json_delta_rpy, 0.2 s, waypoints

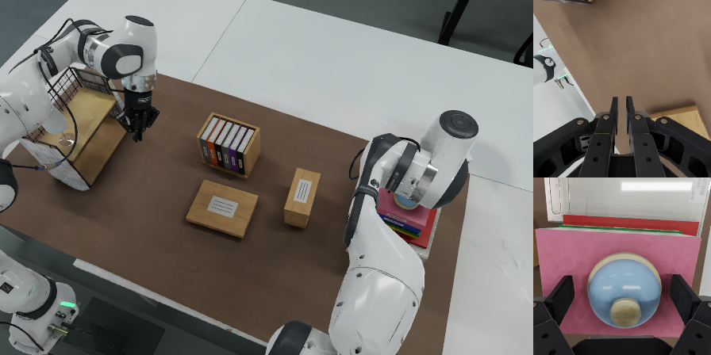R 568 -502 299, 12 -1 -99, 0 -100 1, 87. L 493 275 251, -42 7 -91, 80 -44 -40, 12. Camera 5 -341 1189, 46 19 -87, 38 -93 0

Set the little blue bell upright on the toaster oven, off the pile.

{"right": {"position": {"x": -7.1, "y": 3.4, "z": 2.4}, "rotation": {"roll": 0.4, "pitch": -1.1, "yaw": -0.6}}, "left": {"position": {"x": -22.5, "y": -57.2, "z": -56.0}, "rotation": {"roll": -0.7, "pitch": -11.0, "yaw": 14.6}}}
